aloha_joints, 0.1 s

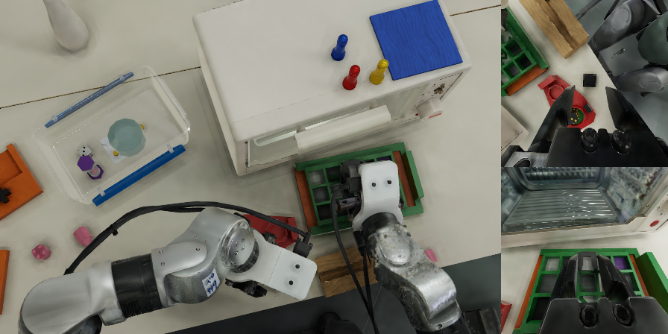R joints -10 -23 -1 -28 39 47 -22, 311 -174 28, 87 -1 -49, -1 -100 -1, 25. L joints -87 40 -76 -19 -24 43 -60, 190 -20 51, -23 -31 -92, -82 58 1, 42. Camera 142 16 819, 25 -5 -97, -21 -98 0
[-1.521, 0.695, -1.320, -0.337, -0.420, 0.758, -1.042, 0.51, -0.167, -0.397, -0.025, -0.487, 0.683, 0.825, -0.386, 0.31]

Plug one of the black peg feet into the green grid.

[-1.496, 0.680, -1.335, -0.333, -0.404, 0.759, -1.010, 0.52, -0.167, -0.397, -0.025, -0.487, 0.683, 0.825, -0.386, 0.00]
